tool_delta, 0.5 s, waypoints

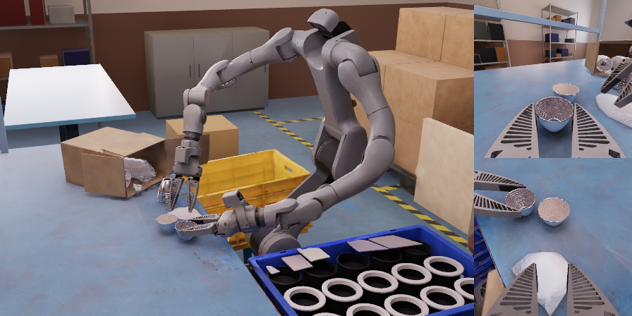R -195 828 1759, -13 87 -48, -97 0 26, 57. L -156 815 1584, -93 26 25, 26 -1 97, 71. Camera 857, 0 34 94, 100 0 0

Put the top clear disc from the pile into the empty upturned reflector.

R515498478500500500492 L500500500500500500495
